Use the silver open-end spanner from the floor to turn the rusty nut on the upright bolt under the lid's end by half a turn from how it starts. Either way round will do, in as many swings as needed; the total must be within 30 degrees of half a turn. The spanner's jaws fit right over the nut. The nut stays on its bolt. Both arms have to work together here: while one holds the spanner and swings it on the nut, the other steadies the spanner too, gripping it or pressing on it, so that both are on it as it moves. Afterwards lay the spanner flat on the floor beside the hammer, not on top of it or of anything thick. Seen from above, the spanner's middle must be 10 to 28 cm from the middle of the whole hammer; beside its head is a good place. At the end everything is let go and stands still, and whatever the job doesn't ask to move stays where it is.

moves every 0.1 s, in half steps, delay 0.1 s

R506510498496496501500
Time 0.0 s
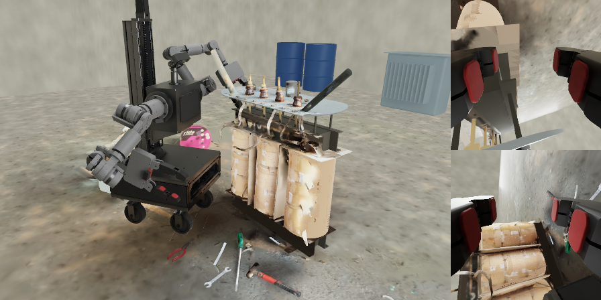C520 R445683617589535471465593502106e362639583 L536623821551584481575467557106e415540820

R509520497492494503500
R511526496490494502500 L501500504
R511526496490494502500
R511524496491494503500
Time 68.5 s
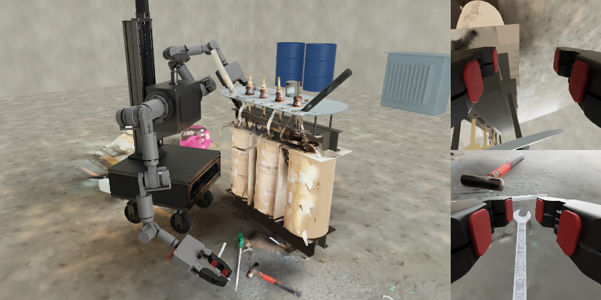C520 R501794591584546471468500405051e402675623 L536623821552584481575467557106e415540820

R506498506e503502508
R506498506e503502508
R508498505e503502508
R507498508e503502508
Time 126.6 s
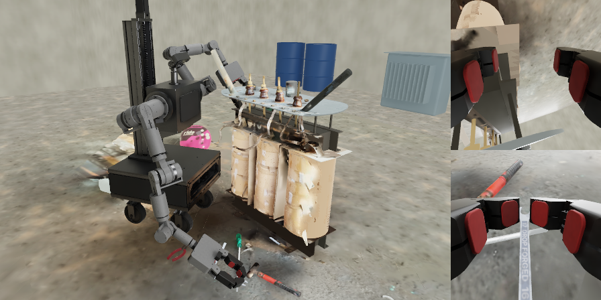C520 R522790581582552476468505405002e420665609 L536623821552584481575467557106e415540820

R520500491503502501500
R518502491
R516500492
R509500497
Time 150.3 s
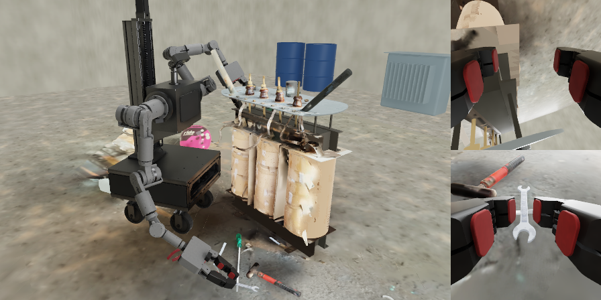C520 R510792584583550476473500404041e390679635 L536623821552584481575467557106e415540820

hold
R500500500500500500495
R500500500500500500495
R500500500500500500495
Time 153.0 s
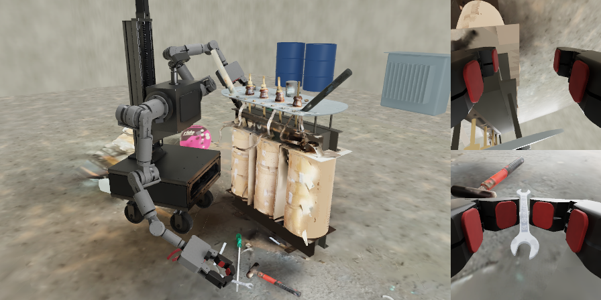C520 R509790584583550476472500404002e388679636 L536623821552584481575467557106e415540820

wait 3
R498498501
R498494501499500496499
R496492501498500494499
R497490499498502494499
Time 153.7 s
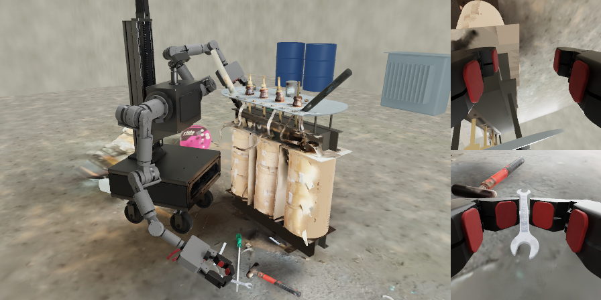C520 R508790584584549476473500404002e388679636 L536623821552584481575467557106e415540820

R497490499498502494499
R498490501498502494499
R498490501498502494499
R498490501498502494499
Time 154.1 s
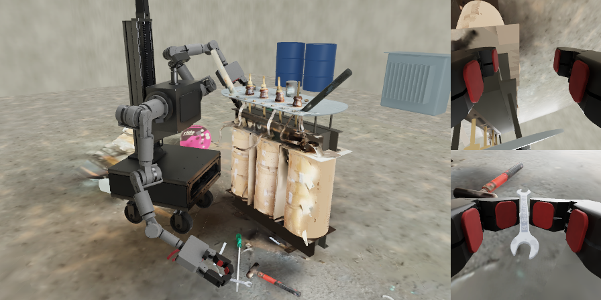C520 R508788584585545474471499404002e390679637 L536623821552584481575467557106e415540820

R500494500
hold
hold
hold
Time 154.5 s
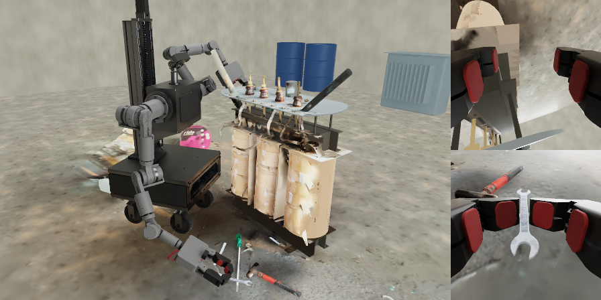C520 R507788584586544473471500404002e391679637 L536623821552584481575467557106e415540820

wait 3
R504476501497500492499
R511450502495502487499
R514440503496502482499
R512442504496502482499
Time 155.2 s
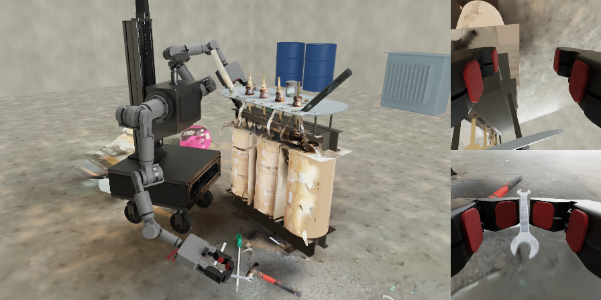C520 R509781585589537472470499405002e391679639 L536623821552584481575467557106e415540820

R513442500495502485499
R514440503496502484499
R513442506496502482499
R513442502494504483499
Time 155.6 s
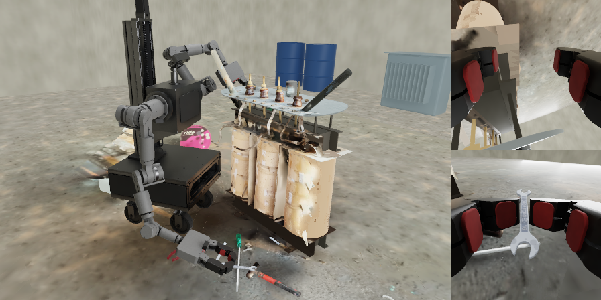C520 R512769585592525470469500405002e391679640 L536623821552584481575467557106e415540820

R511462500497502491499e508500505
R502488499
hold
hold
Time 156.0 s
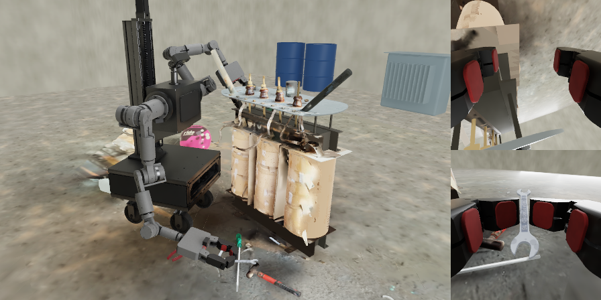C520 R514762585593519468468499405002e393679641 L536623821552584481575467557106e415540820

hold
hold
Re502500495
R499502496494498502499e505500492
R495506491489496504499e510498486
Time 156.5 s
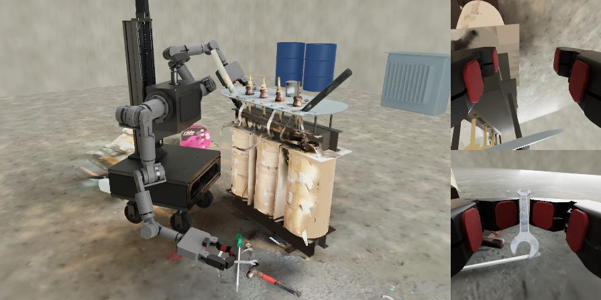C520 R513763585593520468468499405002e393679641 L536623821552584481575467557106e415540820

R491508486484492508499e510498481
R490508484480490509499e508498480
R490510484478488510499e513496472
R490510484476486511499e516494469
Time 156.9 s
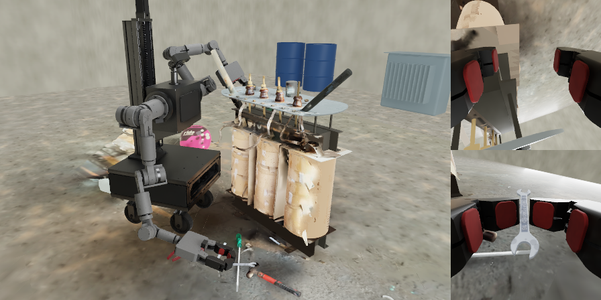C520 R511765583593521471474486405002e395679637 L536623821552584481575467557106e415540820

R491510488474486511499e518494468
R495506493474484510499e519492465
R499502498476482509499e521490458
R506494500475482507499e522490462
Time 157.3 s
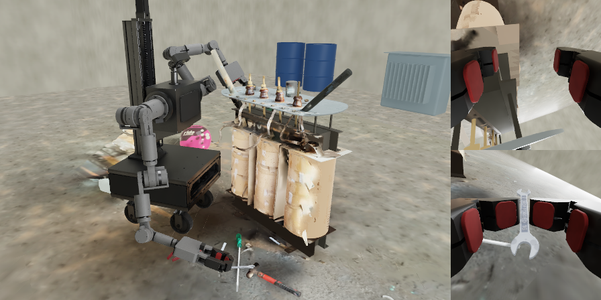C520 R509767581594524478486467407002e399677630 L536623821552584481575467557106e415540820

R514490508476482504499e522488460
R521482518479480501499e520486455
R527472520480480499499e518484457
R534462524479480495499e520484461
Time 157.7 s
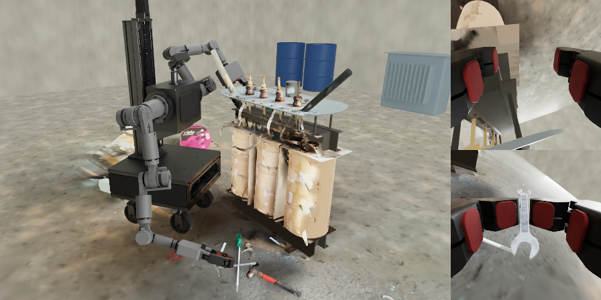C520 R512764583596524486500452412002e404674623 L536623821552584481575467557106e415540820

R540454528480480492499e518484462
R544448527482482492499e518484468
R544444527483484489499e519484472
R542440527483484489499e518484472
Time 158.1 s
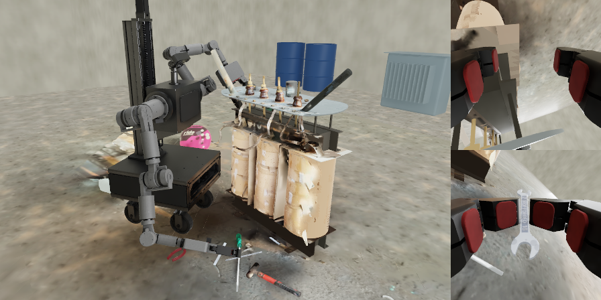C520 R520755589598517497508440420002e408671615 L536623821552584481575467557106e415540820

R539440526485484488499e516484475
R535444521488488490499e515486477
R530454517488490491499e511488483
R519466512491492493499e508492486
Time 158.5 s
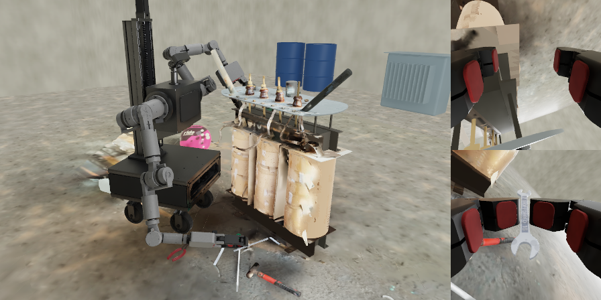C520 R528743594599510505511432428002e411668611 L536623821552584481575467557106e415540820

R511480507494496496499e504494492
R503492503e501498497
hold
hold
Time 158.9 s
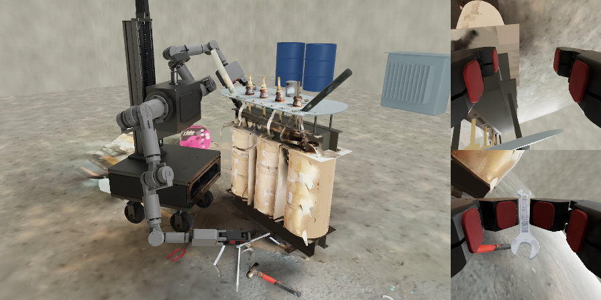C520 R530740596599507508511429431002e412667609 L536623821552584481575467557106e415540820

hold
hold
R503502503e501498497
R509506512503496503499e501494491
R514510520506492506499e504490482
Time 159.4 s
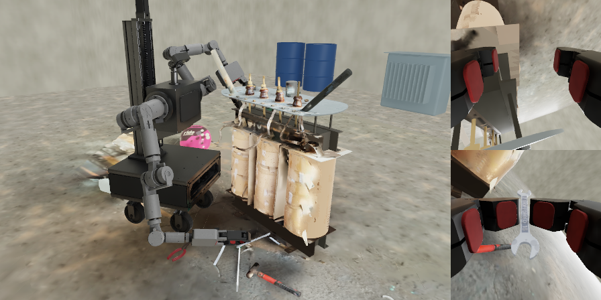C520 R531740596599508508511429430002e412667608 L536623821552584481575467557106e415540820

R521512529507488508499e506484475
R525514540506486511499e507478468
R527516550505482513499e506472459
R526514554504480516499e511464454
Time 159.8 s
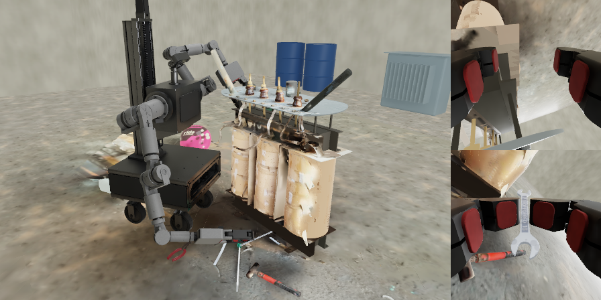C520 R535742604597513518523434429002e412663603 L536623821552584481575467557106e415540820

R525506557502478516499e510458452
R520502554499476515499e506456451
R516498550493476515499e502456452
R511490543486476514499e495446446
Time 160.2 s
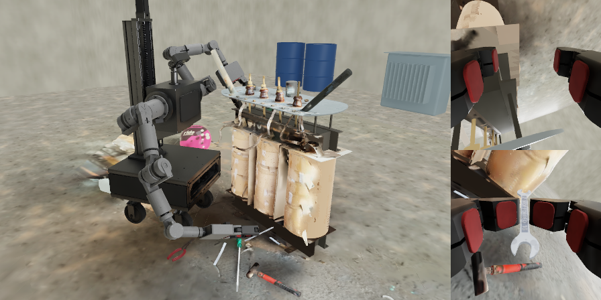C520 R540744617591524534542438434002e413654593 L536623821552584481575467557106e415540820

R508482529481476511499e493444447
R509474514475478507499e491442452
R511464496469480503499e487438454
R516452479466484500499e482438456
